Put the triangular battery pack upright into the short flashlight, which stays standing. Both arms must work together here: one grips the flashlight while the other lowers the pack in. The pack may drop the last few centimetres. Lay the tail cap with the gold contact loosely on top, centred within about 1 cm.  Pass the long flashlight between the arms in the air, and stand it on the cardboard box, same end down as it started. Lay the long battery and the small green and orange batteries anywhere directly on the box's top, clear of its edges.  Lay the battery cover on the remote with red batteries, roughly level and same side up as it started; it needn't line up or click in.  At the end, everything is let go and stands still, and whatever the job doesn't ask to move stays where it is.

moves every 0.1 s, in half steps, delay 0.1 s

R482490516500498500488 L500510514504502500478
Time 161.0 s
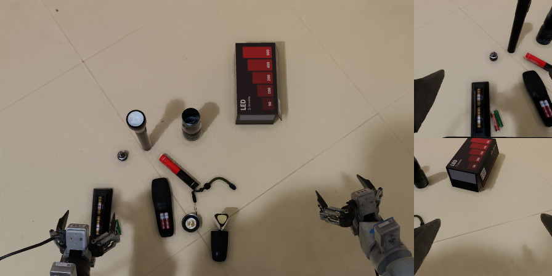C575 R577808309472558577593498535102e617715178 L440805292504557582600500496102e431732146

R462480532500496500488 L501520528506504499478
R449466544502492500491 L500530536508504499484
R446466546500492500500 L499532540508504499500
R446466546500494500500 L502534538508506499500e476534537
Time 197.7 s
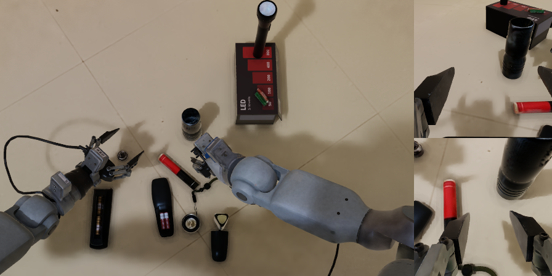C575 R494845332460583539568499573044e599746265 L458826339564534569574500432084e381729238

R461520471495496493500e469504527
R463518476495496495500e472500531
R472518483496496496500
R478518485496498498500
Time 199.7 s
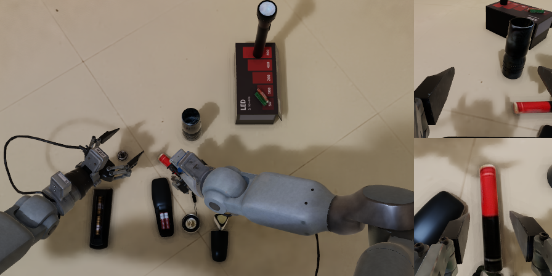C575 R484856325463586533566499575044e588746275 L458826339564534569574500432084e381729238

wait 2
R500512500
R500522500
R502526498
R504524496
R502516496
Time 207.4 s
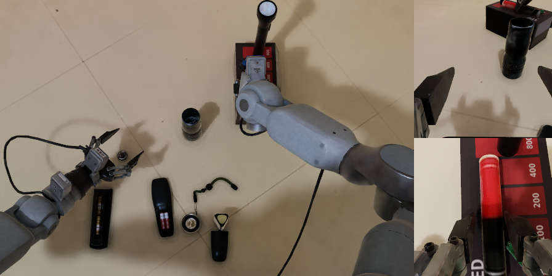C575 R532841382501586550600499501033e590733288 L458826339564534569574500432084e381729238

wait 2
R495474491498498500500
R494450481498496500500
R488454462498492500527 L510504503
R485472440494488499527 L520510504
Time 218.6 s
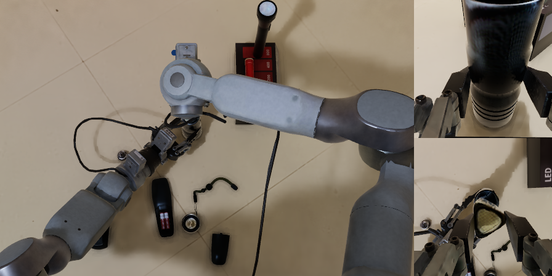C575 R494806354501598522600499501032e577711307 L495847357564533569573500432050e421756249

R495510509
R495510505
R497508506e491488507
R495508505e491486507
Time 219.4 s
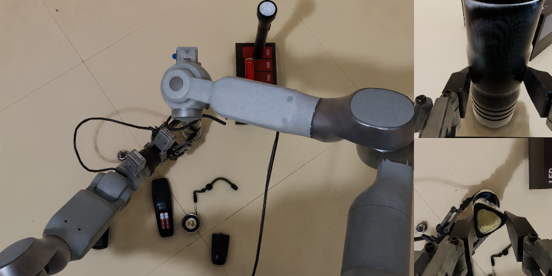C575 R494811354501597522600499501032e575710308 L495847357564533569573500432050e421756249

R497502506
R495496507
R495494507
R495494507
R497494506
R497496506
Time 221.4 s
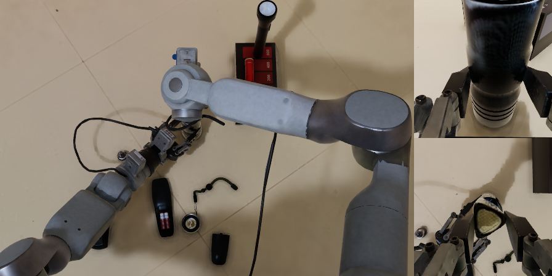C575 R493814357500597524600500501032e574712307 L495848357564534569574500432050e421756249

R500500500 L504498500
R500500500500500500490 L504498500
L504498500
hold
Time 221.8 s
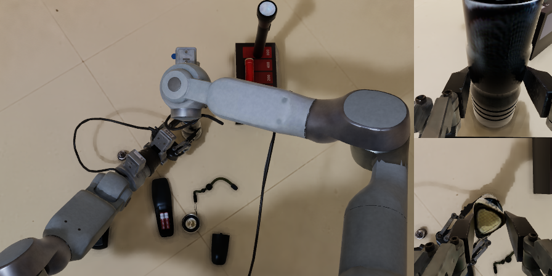C575 R493814357500597524600500500032e574712307 L495848357564533569574500432050e421756249

R502504496
R502504496
R507494493498500498490
R511486489
R507486495
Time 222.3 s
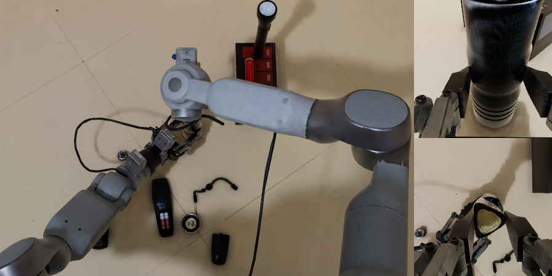C575 R494814355501597523600499500032e574712307 L496847357564533569573500432050e421756249

R502492502
R500496502
R500496502
R500496502
R500496502
hold
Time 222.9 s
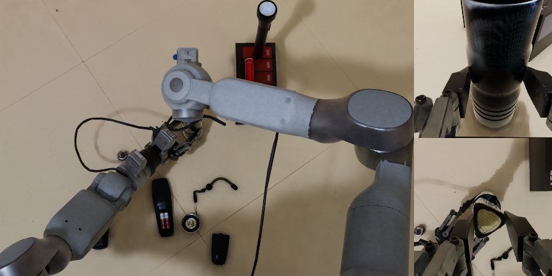C575 R494813356501597523600499501032e575711307 L496847357564533569573500432050e421756249

hold
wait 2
R500502504498500500490
R501504506
R501508508
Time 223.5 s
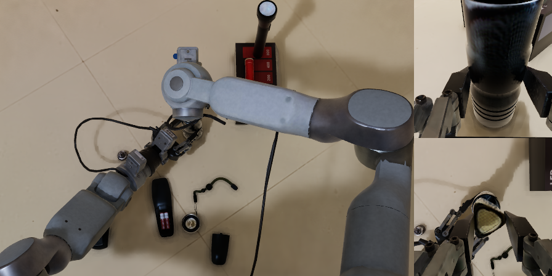C575 R495813356501597522600499500032e575711307 L495847357564533569573500432050e421756249

R498514504
R498514500
R500516496
R500518498
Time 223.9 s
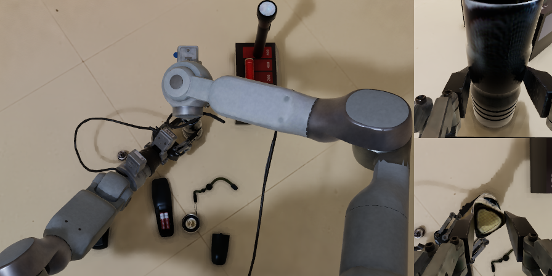C575 R494814357501597523600499500032e574711307 L495848357564534569573500432050e421756249

R500516498
R500500500 L504496498
R500500500 L504496498
L504498498
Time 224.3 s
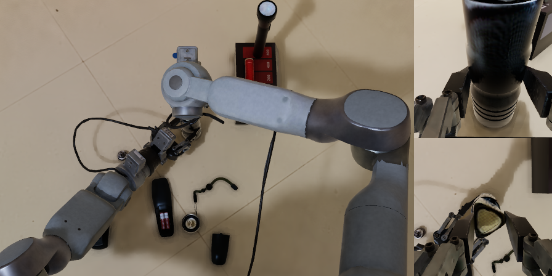C575 R494815357501597522600499500032e573712307 L495848357564534569574500432050e421756249

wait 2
R500502500
R498502498
R498508498
R498514498
R500514498 L504498498
R500500500 L506498499
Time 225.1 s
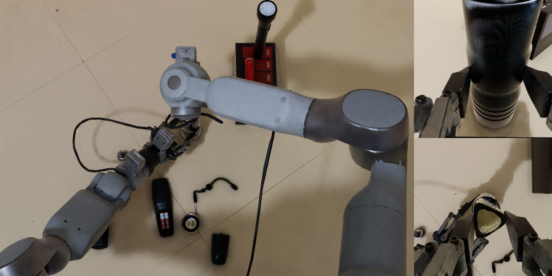C575 R494815357501597523600499501032e573712308 L494848357563534570574500433050e421756249

R500500500 L506498499
L506498499
hold
L496502500
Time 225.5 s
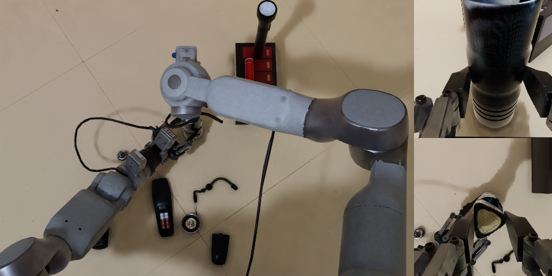C575 R494815357501597522600499500032e573712308 L495847357564533569573500432050e421756249

L496502500
R500500498 L496502500
R500502496
R503506494
R503510492
R503514492
R503518494
R504520496
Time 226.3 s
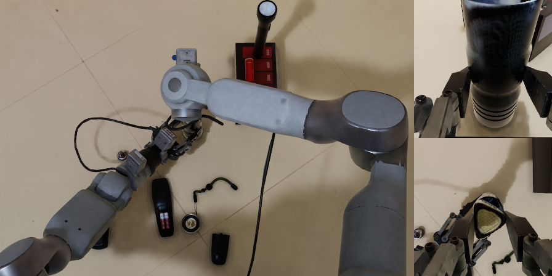C575 R494817356501597523600499501032e573713307 L495847357564533569573500432050e421756249

R502520496
R502520496
R502520496
R502520496
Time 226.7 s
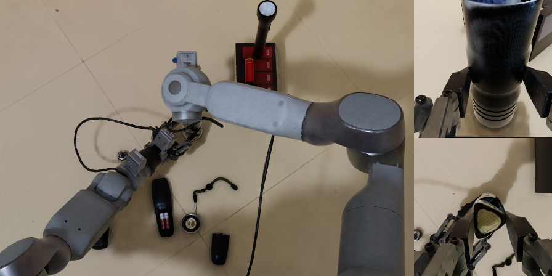C575 R494821357501597523600499501032e572714307 L495847357564533569573500432050e421756249

R502520496
R502520496
R502520496
R502518496
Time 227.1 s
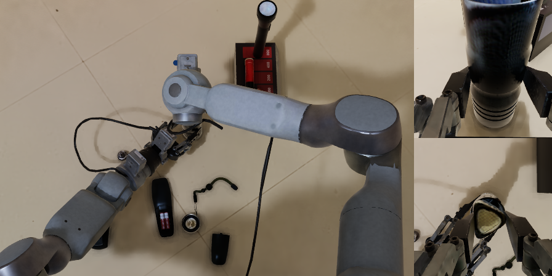C575 R494824356501597523600499501032e571716306 L495847357564533569573500432050e421756249

R502518496e499518492
R502512496e501516492
R502512496
R500514498
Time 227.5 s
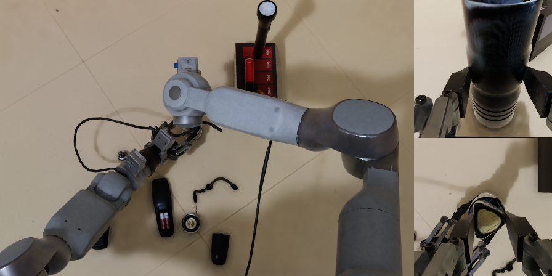C575 R494826356501597523600499501032e571718305 L495847357564533569573500432050e421756249

R500512498
R502510496500500500514
R502508496500500500514
R502506496500500500512
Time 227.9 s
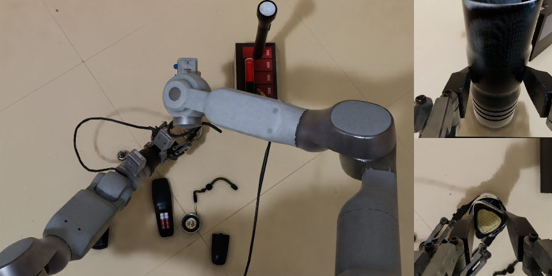C575 R494828357501597523600499500041e570719305 L495848357564534569573500432050e421756249

R504506496500500498505
R504504496
R503504494
R503504494
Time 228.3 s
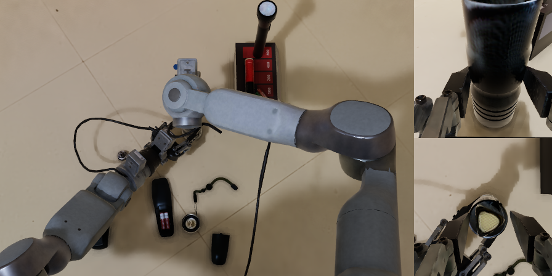C575 R494828357501597524600499500045e570719305 L495848357564534569573500432050e421756249

R503504494
R502502496
hold
hold
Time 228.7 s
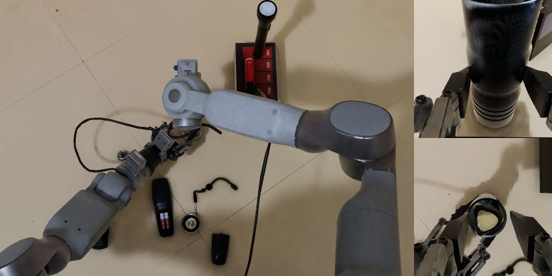C575 R494828356501597523600498501045e570719305 L495847357564534569573500432050e421756249

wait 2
L500500500500500500529
L500500500500500500529
L484494482496498502525
L466492464491496505508
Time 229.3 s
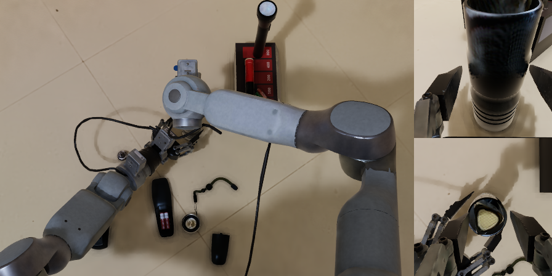C575 R494828356501597523600498500045e570719305 L494846357564534569574500433076e417755247

L457492453481488508500
L466490450473484509500
L474482449471484509489
L471482452471484509489
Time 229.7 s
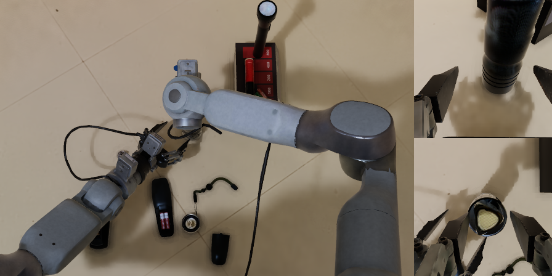C575 R494828356501597523600498500045e570719305 L484845348552551569581495442074e404750239

L467484452473482509492
L465486454473482511500e466486462
R499484488498496500500 L463488451471482511500
R499468474498494500500 L461488457471482511500
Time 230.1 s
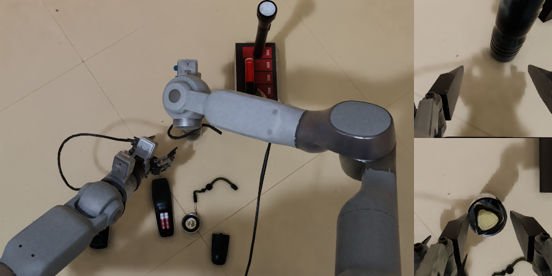C575 R495827354502598522600498502045e572719305 L474843339536571561590490458067e395746233

R495478455498486502514 L459490457471482511500
R493500439498482502514 L459490457471482511500
R496520429498480500510e522524482 L457490457473482511500
R494526427496480500500e518530480 L454490458472482513500
